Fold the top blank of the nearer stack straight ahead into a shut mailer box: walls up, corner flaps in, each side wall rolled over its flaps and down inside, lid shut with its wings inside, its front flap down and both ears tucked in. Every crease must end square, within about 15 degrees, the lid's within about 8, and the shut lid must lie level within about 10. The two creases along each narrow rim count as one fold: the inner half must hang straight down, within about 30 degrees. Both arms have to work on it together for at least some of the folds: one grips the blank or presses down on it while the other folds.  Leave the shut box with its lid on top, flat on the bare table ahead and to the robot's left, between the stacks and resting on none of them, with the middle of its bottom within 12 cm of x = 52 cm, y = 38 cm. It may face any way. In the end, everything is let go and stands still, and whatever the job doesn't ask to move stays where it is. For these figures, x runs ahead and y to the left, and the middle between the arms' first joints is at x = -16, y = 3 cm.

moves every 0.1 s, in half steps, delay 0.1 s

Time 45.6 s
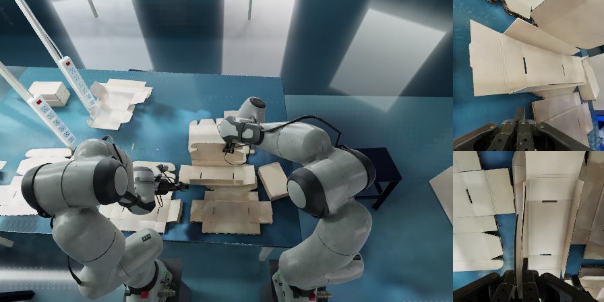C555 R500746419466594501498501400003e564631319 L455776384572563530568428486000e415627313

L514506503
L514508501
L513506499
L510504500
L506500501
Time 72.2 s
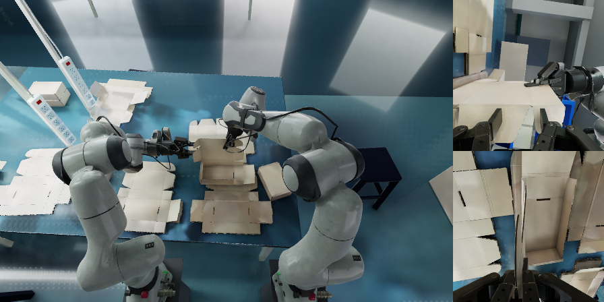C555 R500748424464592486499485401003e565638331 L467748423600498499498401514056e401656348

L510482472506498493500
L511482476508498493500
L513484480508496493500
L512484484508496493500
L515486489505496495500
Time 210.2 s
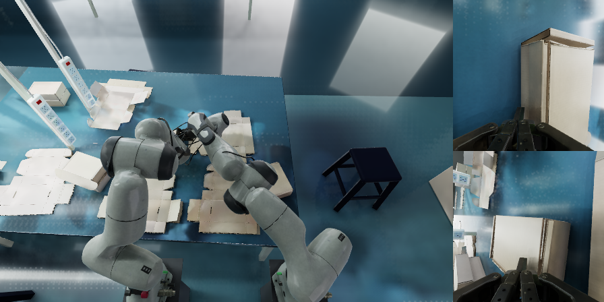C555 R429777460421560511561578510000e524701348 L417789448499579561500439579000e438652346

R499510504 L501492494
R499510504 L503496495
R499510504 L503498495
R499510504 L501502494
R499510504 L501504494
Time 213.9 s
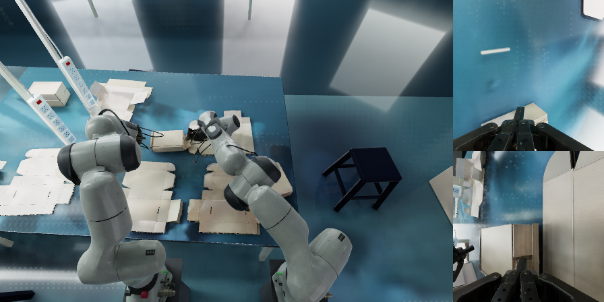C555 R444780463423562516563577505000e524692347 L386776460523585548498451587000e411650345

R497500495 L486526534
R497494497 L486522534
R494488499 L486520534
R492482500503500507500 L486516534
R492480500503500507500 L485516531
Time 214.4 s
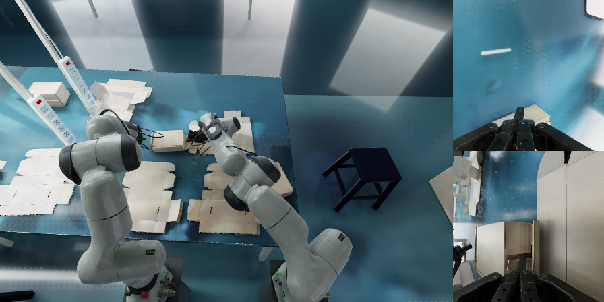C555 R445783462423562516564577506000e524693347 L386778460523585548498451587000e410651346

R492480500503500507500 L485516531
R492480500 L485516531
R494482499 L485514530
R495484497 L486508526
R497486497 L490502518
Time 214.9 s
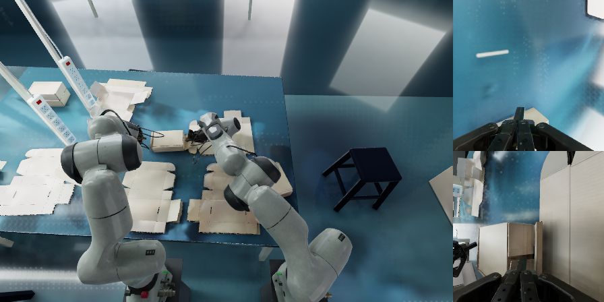C555 R444782463422560516562578507000e524693347 L385780462522585548498451587000e410653348

R498488498 L492496510
R501494496 L497494503
R503498497 L500492498
R505502497 L503494497
R503502497 L505496495
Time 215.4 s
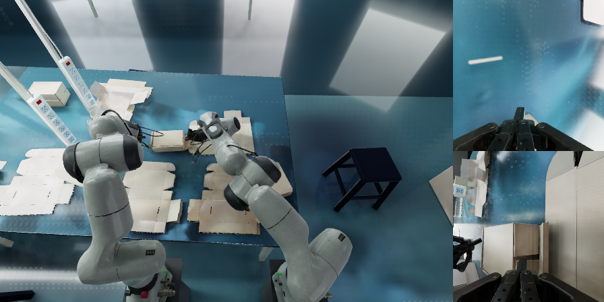C555 R443780463421560517561579507000e524692347 L383780465521584549497450587000e410655349

L505496495
L504496493
L502496492
L500496492
L502496492
L502498492
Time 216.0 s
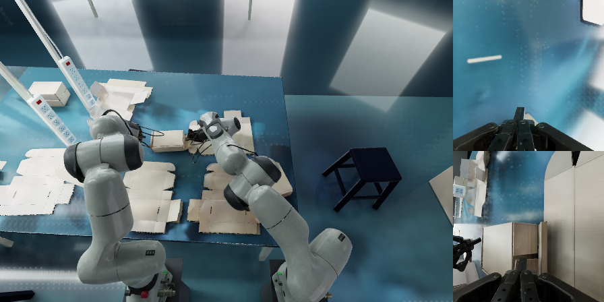C555 R444781462421560517561579507000e524692347 L384780465521584549497450587000e410655349

L504498493
L504496493
L503496495
L503496497
L502498498
hold
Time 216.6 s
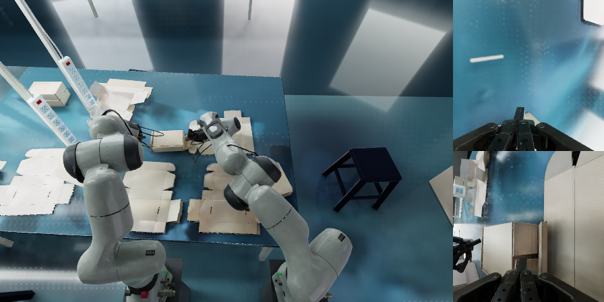C555 R444781462421560517561579507000e524692347 L384780464521584549497450587000e411654349

hold
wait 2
R498500502504496493500 L489504495501494506500
R495498505507494487500 L477506491499486512500
R490498506510492482500 L476508489500480518500
R488498510511490476500 L480510487497476522500
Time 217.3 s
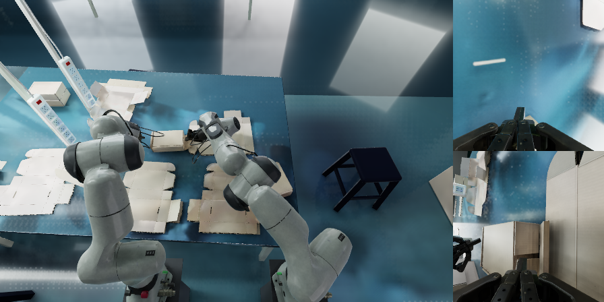C555 R443780462422560516562578508000e524692347 L382780463516585550496450586000e411654349

R483502511511494476500 L490512490498478520500
R481506512511500478500 L496514491498484518500
R477512513511504480500 L497516493499488516500
R475516513509506479500 L495518497499490514500
R472518514509508477500 L492514500498492510500
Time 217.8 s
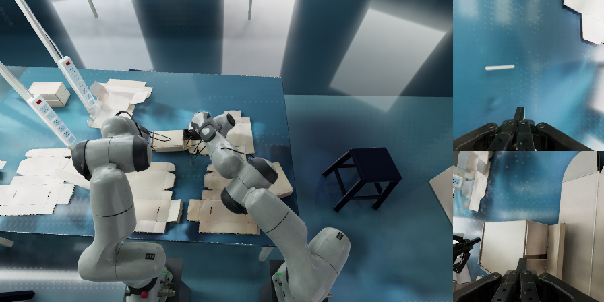C555 R440778461427566518568572516000e521691344 L381782461501586551495450586000e417654350

R472518516509508477500 L493512505499494506500
R470520516508506483500 L492512508500494502500
R468520515505504487500 L492512508
R468522515504504491500 L492512508
R472522516504504491500 L492512508
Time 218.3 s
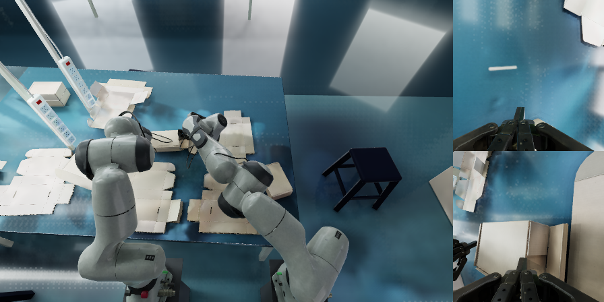C555 R434777461431570521573567516000e518693342 L381782460498586550496450586000e419654350

R478522516504504491500 L494512509
R481520514504504491500 L494510509
R481518514502504492500 L495506511
R481518512502502492500 L497502514
R481520510502502492500 L499500512
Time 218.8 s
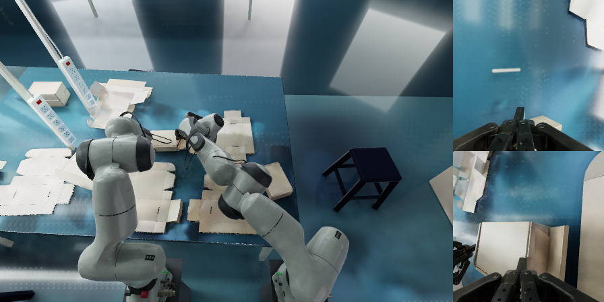C555 R431778461432570522573566516000e518697342 L380784460497587550493450586000e419655350

R481522510502502492500 L500498508
R481522510502502492500
R484522509502502492500
R488524510502502492500
R492524508501502494500
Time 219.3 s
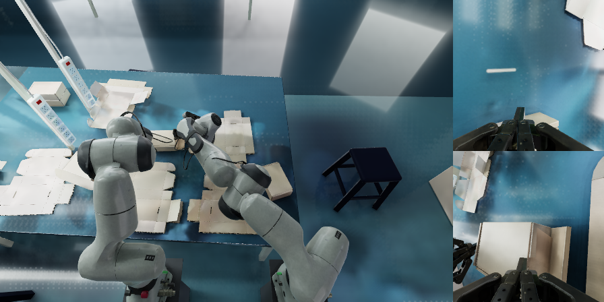C555 R428777462432570522574566516000e518699342 L380784462496586550494449586000e419656351

R494524509501502494500
R494524509501502494500
R496524509501502494500
R494524507503502495500
R495524505503502495500
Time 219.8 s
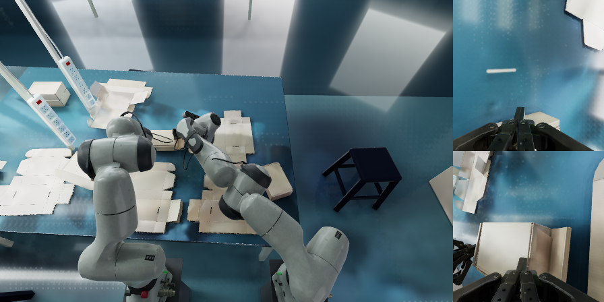C555 R428777462433570522574565516000e518700343 L380784462496586550494449586000e419656351

R495524505501502494500
R495524505501502494500
R497518503501506494500
R500510502501510494500
R500504502503514495500
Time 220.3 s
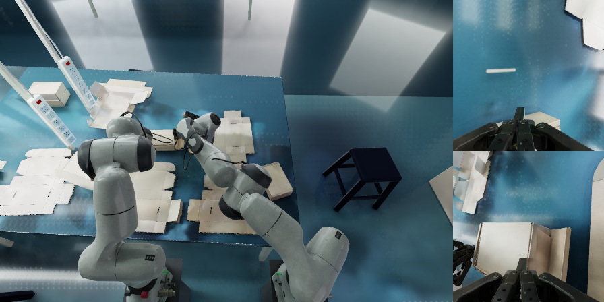C555 R428777462433571523574565515000e518700343 L380784462496586550494449586000e419656351

R500498498503516495500
R499490496510516494500
R499484494514516493500
R500478492520514492500
R498472491522514493500
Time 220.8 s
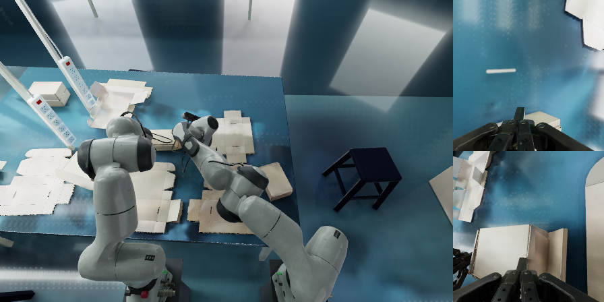C555 R428777463437571532577563513000e515699340 L380784462496586550494449586000e419656351

R498474491517508496500
R500476492511504498500
R503480497
R506480501
R504480501
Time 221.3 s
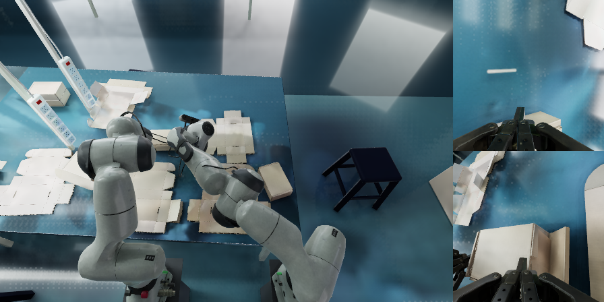C555 R427776462441570539580559514000e512696335 L380784461496586550494450586000e419656351

R498480500
R497484497
R497488495
R497496495
hold
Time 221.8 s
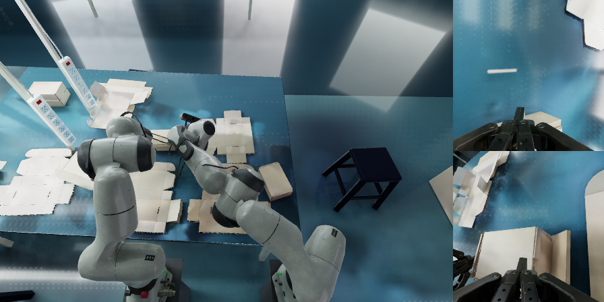C555 R428773462440569540579560515000e512695335 L380784461496586550494450586000e419656351

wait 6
R495500505
R490500506
R486500507
R482502508
R480506508
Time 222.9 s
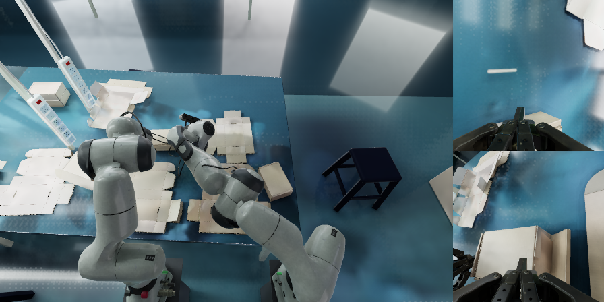C555 R428773462440569541579559515000e511694334 L380784461496586550494450586000e419656351

R480514508
R482522508
R486528509
R488528510
R491526512
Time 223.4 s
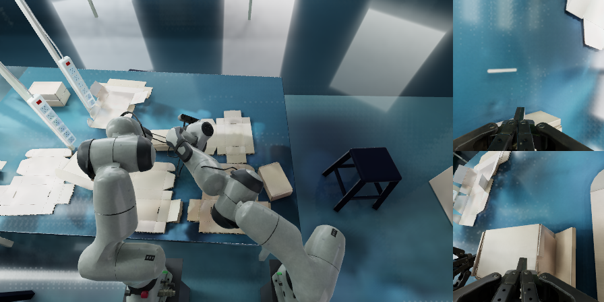C555 R426774461440569540579559516000e511696334 L380784461496586550494450586000e419656351

R491522512
R493518513
R493514513
R493512513
R494512511
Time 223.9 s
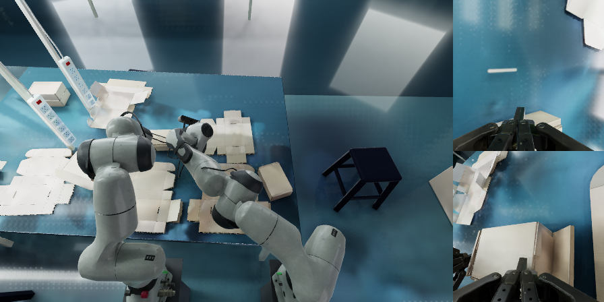C555 R426777462440569540579559516000e511698335 L380784461497586550494450586000e419656351

R495512511
R497512512
R500512510
R502512511
R504512509
R507512508
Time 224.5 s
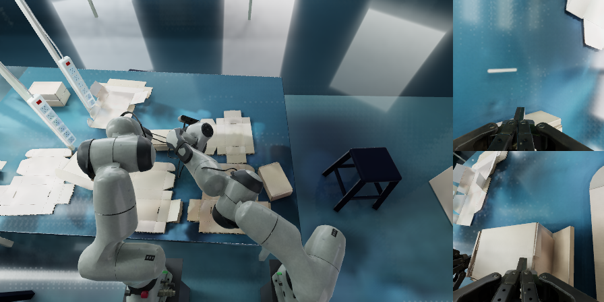C555 R426777462440569540579559515000e511698335 L380784461497586550494450586000e419656351

R510512508
R508512508
R508512508
R507512506
R505512505
R505512505
R505512503
R503512503
R503512503
R503498503
R502484502
R502478502
R500470502
R503472503501502494500
R504472499502504490500
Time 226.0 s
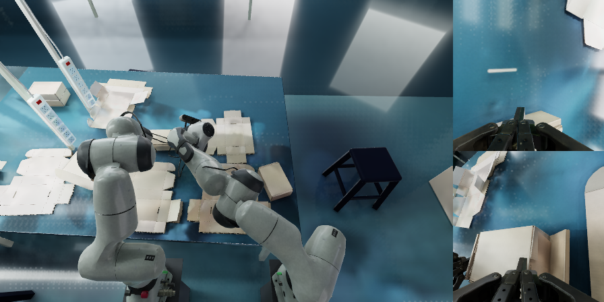C555 R427776464440569541579559515000e512698336 L380784461497586550494450586000e419656351

R509474498501504484500
R514478493502506480500
R520484492503506478500
R526488491503506478500
R526490491503508478500
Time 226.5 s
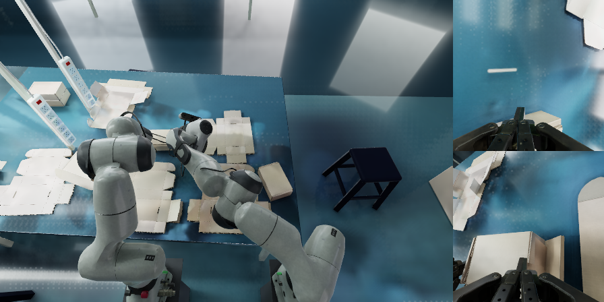C555 R430774465446572544583553514000e511697334 L380784461497586550494450586000e419656351

R526490493503508478500
R518496492502506482500
R512504492501504486500
R508514492502504490500
R506522493502504492500
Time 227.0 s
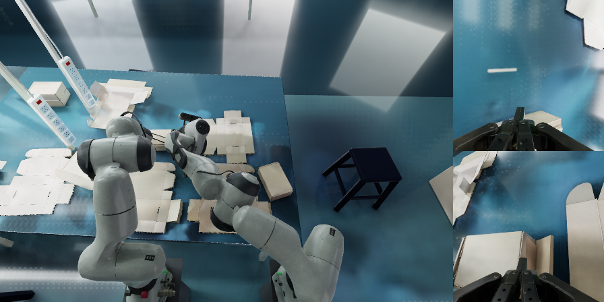C555 R433775465453576546588546513000e509697332 L380784461497586550494450586000e419656351

R503526495501502494500
R497526493
R493520494
R487514495
R480508498
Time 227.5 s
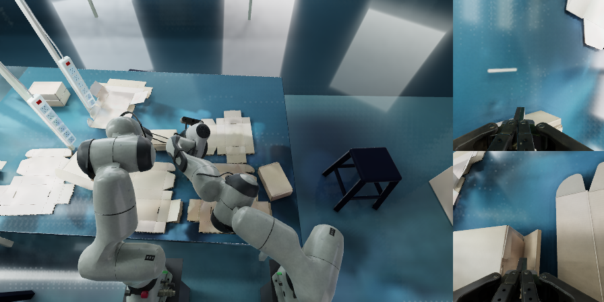C555 R435782464456577546589543512000e509700332 L380784461497586550494450586000e419656351

R478502499
R475498501
R475496501
R475494503
R477492503
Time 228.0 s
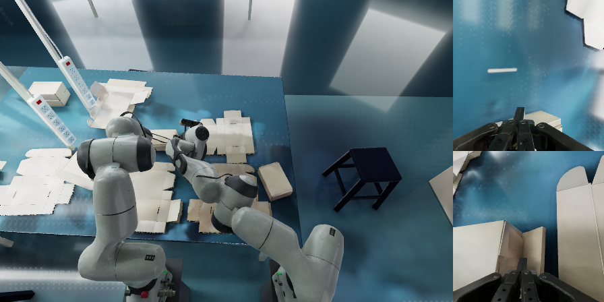C555 R434785464456577546589543512000e509703332 L380784461497586550494450586000e419656351

R477490503
R477488503
R477486503
R477486503
R479486504
